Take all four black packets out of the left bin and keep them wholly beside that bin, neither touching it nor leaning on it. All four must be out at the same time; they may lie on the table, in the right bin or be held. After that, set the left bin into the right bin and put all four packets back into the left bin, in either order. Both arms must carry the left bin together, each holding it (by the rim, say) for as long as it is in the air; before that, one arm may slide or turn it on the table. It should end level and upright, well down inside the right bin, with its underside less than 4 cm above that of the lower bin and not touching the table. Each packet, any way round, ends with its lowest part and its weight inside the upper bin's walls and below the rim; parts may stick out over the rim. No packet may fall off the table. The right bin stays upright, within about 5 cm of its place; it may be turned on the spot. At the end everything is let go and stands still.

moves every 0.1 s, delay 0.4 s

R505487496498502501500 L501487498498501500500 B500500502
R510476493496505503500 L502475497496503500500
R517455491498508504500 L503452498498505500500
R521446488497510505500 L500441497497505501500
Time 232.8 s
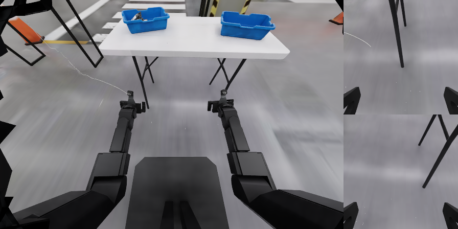C561 R575632344509553584599486498099e580608226 L438633344491554584599512502099e432608226

R522439489498511505500 L502432499498505501500
R523438489498510505500 L502430500499505501500
R524434492499510505500 L502432499498505501500
R526434492499511504500 L500434498497505501500
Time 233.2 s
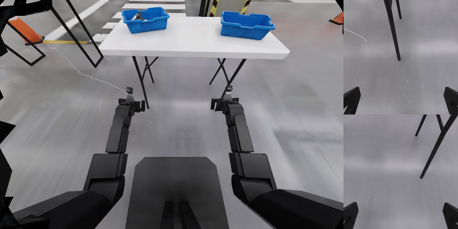C561 R580622338514564576599490490099e580608227 L440622340496564577599512495099e430607228

R525436491498510504500 L501433499498506500500
R524455490498510504500 L500435499498505501500
R518467496501507501500 L498459501
R507482499 L499481503503501500500e482482503
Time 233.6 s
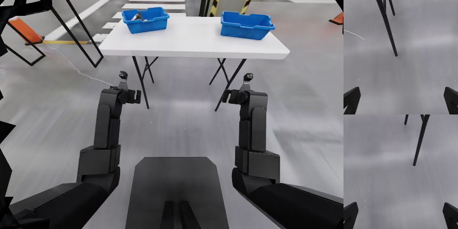C561 R588601332519573566597496476099e582607232 L443599337503571570598510486099e425604236

R502486501 L499500497e481482492
R502486501 L497501497498501502500
R513470492497505502500 L502476496496503500500
R510471494497505502500e663372519 L503477496495503500500e472473516
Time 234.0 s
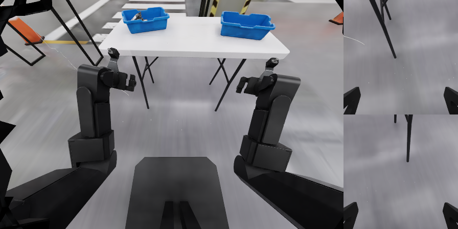C561 R594589329522575563595498468099e586603239 L443582338506571570598509482099e420599246

R529459482490506493500e665319533 L498454502501503504500e426430531
R532458473486509497500e614316531 L503450495495505502500
R535449470486512499500e568333521 L495439494496507510500
R541440470488514499500e541355504 L501437495497507504500
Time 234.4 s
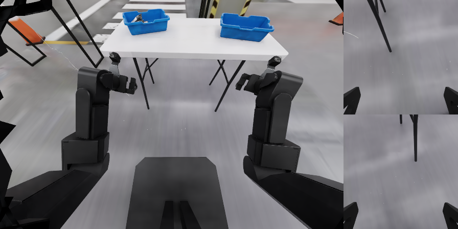C561 R593583338518574565594507466099e604589250 L443582342507575566598509480099e409590254

R542434474491515499500e523381489 L505445492495508504500
R533437480493513501500e509407482 L501445493494505503500e480410513
R527442483494511503500e502423478 L498441496496504503500e487413507
R527443485495511503500 L497441496496504503500
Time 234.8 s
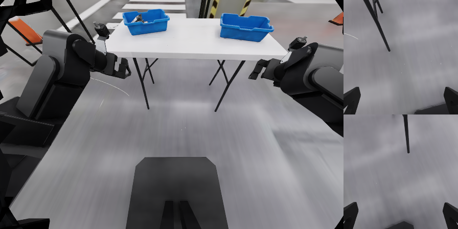C561 R601568330521584549590503456099e638539259 L446561340513580558596505471099e386556266

R531443486495513503500 L497445496495503502500
R528450488495513503500 L496449499495502501500
R525454491496512502500 L493452501495500501500e503438489
R518462493496509502500 L493461501495499501500e504449489
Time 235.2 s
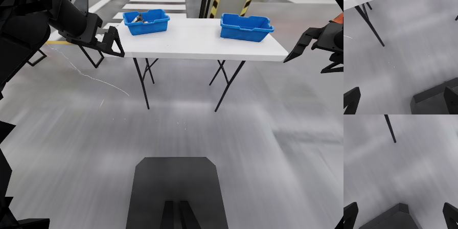C560 R608544322523590536583501444099e640503253 L448539335518586548591503460099e378523271

R517478495498508501500 L492466503498499501500
R511488497499505501500 L496484502
R505489499 L496496504
R503487501 L498500502e500487497
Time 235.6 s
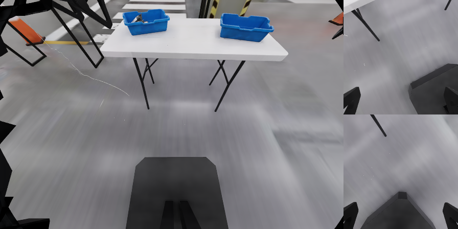C560 R617527317523594526575500433099e637485244 L449520333519590540589502454099e379502270

R502489501 L498500501e501487498
R501491501 L496496500
R501493501 L497493501
R501495501 L497497501
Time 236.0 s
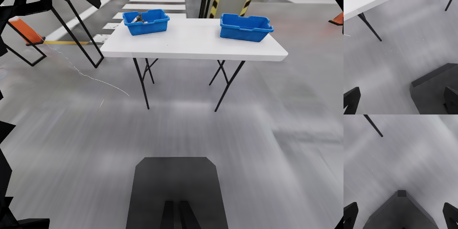C560 R619525316523595524572500431099e635480241 L448518334520590539589500454099e380496268

R501496501 L497497501
R502496501 L498497500
R501496501 L498497500
R501498500 L499498501
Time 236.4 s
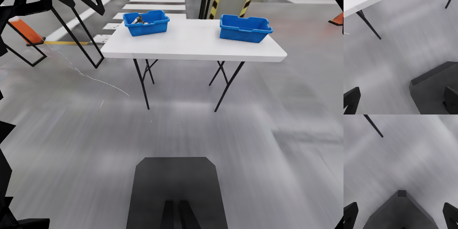C560 R619525316523594524572500431099e635480241 L448519334519591538589501454099e380495268

hold
hold
B505500500
B510500500
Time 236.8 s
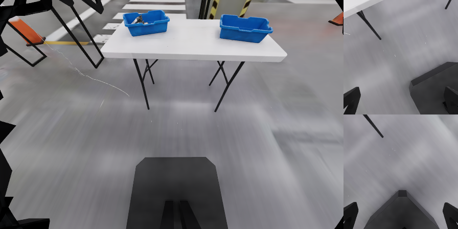C560 R619524316523594524572500430099e635480241 L448518334519590538589501454099e380495268

B515500500
B519500500
B520501500
B520501500
B520501499
B520501500
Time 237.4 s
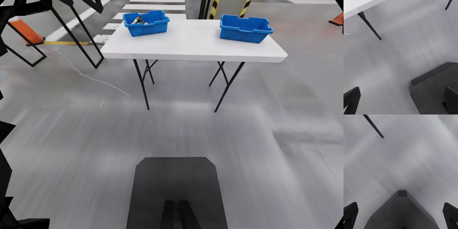C560 R619524318523594524572500430099e635480242 L448518335519590538589500454099e380495269

B520501500
B520501500
B521501500
B521501500
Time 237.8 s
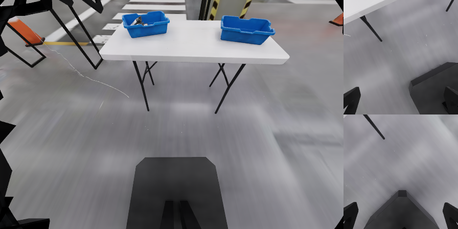C560 R620524318523594524572500430099e636479242 L449518336519590538589500454099e380495270

B521501500
B520501500
B520502500
B520502500
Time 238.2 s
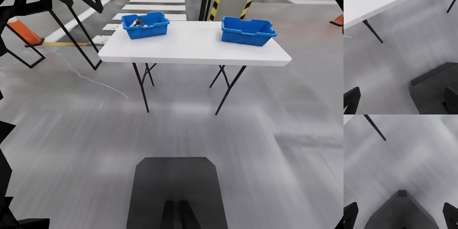C562 R620525318522594524573500432099e637480243 L448519332518590539590500456099e381495265

B520502500
B520501500
B521501500
B520501500
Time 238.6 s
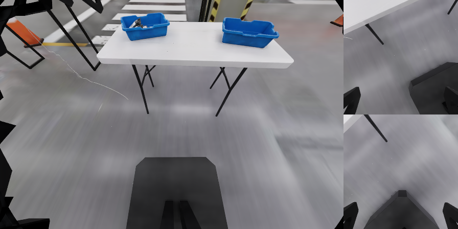C560 R617526315523594524572500431099e633481240 L445520332519590538589500455099e377496265

B521501500
B521501500
B520501500
B520501500
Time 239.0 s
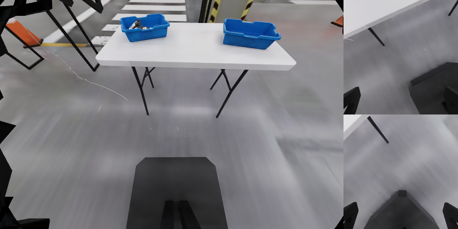C560 R625523316523594524571500430099e640478240 L453516334519590538589500454099e385493268

B520502500
B520502500
B520502500
B521501500
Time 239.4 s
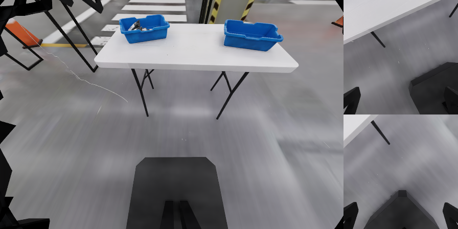C560 R620521318523594524572500430099e636476243 L448515336519590538589500454099e380492270

B521501500
B521501500
B520501500
B520501500
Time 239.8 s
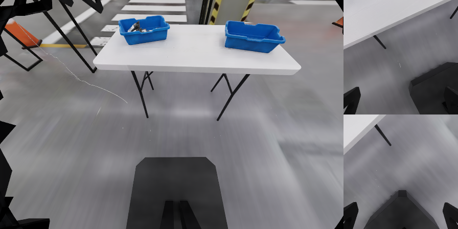C560 R622523319523594524572500431099e638478243 L450517336519590538589500455099e382494269

B520501500
B520502500
B520502500
B520502500
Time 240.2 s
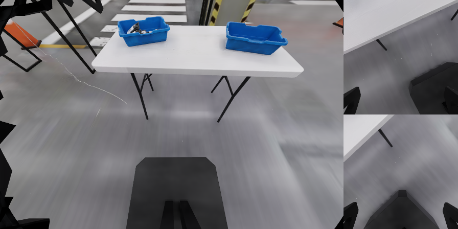C560 R622524319523594524572500430099e638479243 L451517336519590538589500454099e383494270

B520501500
B520501500
B521501500
B521501500
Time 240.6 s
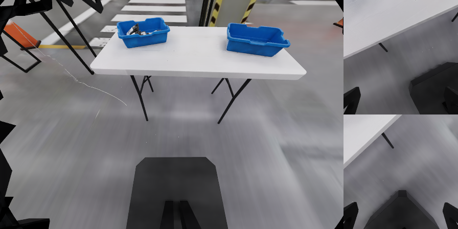C560 R616521319523594524571500430099e632476243 L445515337519590538589500454099e376492270

B521501500
B521501500
B520501500
B520502500
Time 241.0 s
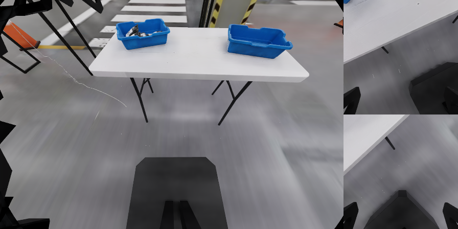C560 R622523317523594524571500430099e637478242 L450517336519590538589500454099e382494270

B520502500
B520502500
B520501500
B520501500
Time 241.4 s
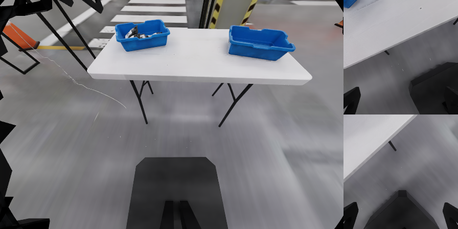C560 R621524319523594524572500430099e637479244 L450518337519590538589500454099e382495271

B520501500
B521501500
B521501500
B521501500
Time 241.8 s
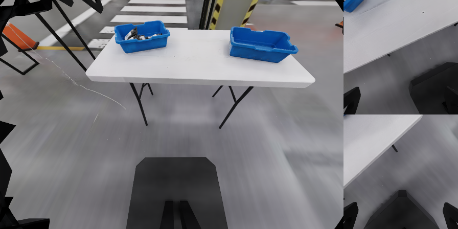C560 R623526317523594524572500431099e639481242 L451520334519590538589500455099e383497267

B521502500
B520502500
B520502500
B520501500
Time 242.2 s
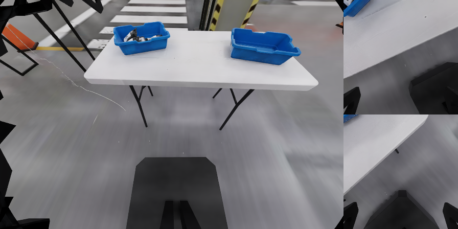C560 R620524319523594524572500431099e637479244 L449518336519590538589500455099e381495269

B520501500
B520501500
B520501500
B520501500
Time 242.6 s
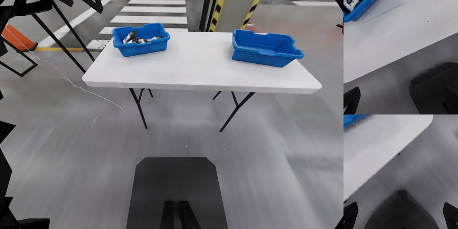C560 R621522317523594524572500430099e637477241 L450516335519590538589500454099e381492268

B520501500
B521501500
B521502500
B521502500
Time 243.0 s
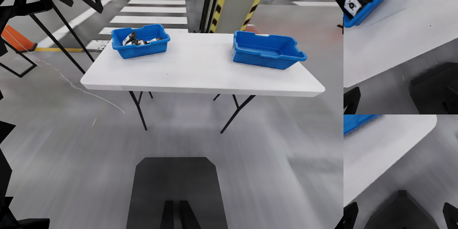C560 R623526317523594524572500430099e639481242 L452520335519590538589500454099e384496269

B520502500
B520501500
B520501500
B520501500
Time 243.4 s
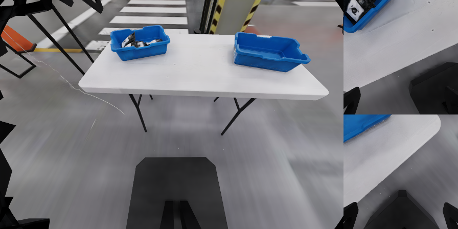C560 R622525315523594524572500430099e637480239 L450519333519590538589500454099e382495266

B520501500
B520501500
B520501500
B520501500
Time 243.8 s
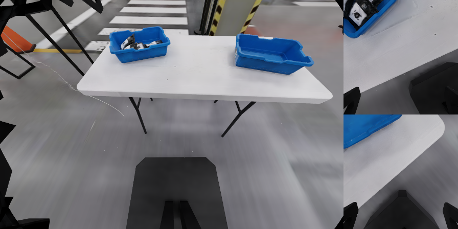C560 R623523319523594524572500431099e639479244 L452517335519590538589500455099e384494269

B521502500
B521502500
B521502500
B521501500
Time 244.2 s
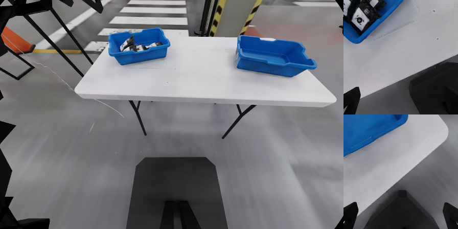C560 R621522318523594524572500430099e637477242 L449515335519590538589500454099e381492269

B520501500
B520501500
B520501500
B520501500
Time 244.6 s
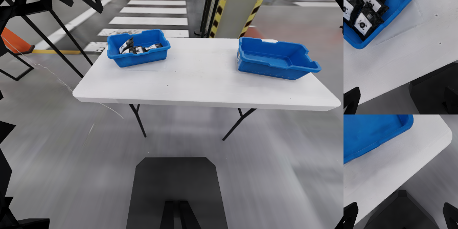C560 R623523315523594524572500430099e639478239 L451517333519590538589500454099e383494266

B520501500
B520502500
B520502500
B520502500
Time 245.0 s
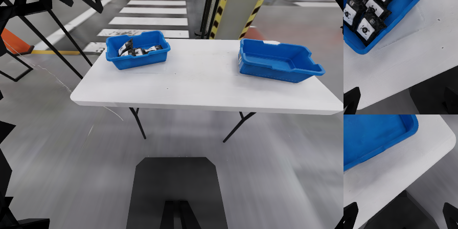C560 R622523316523594524571500430099e637478241 L451517335520590538589500454099e382493269

B521501500
B521501500
B521501500
B521501500
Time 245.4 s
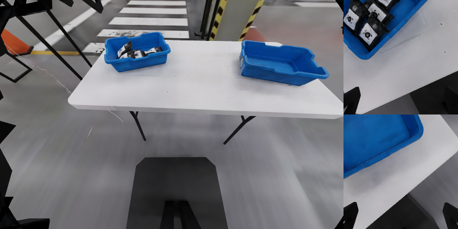C559 R621524317523594524572500430099e637479241 L450518334519590538589500454099e381495268

B520501500
B520501500
B520502500
B520502500
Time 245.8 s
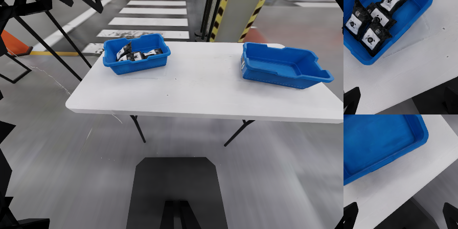C561 R619522318523594524572500430099e635477243 L447516336519590538589500454099e379492269

B520502500
B520501500
B520501500
B520501500
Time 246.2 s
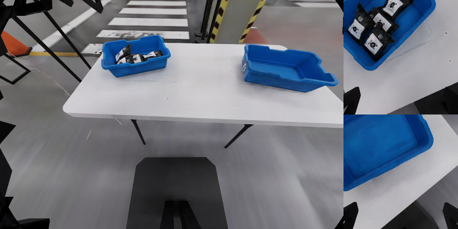C560 R621526319523594524572500430099e637481244 L450519337519590538589500454099e381496271

B521501500
B521501500
B521501500
B520501500
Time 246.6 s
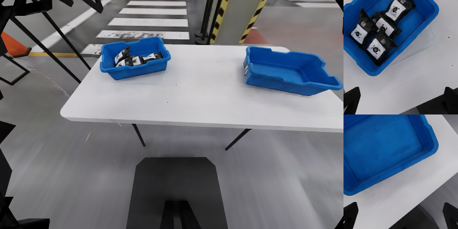C560 R620520313523594524572500430099e636476238 L449514330519590538589500454099e380491264

B520502500
B520502500
B520502500
B520501500
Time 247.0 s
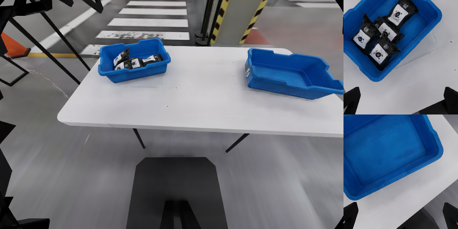C560 R621524318523594524572500431099e637479243 L449518334519590538589500455099e381495268

B520501500
B520501500
B521501500
B521501500
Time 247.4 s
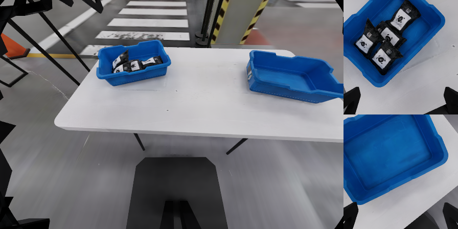C560 R621524318523594524572500430099e637479243 L449518336519590538589500454099e381495269

B521501500
B521502500
B520502500
B520502500
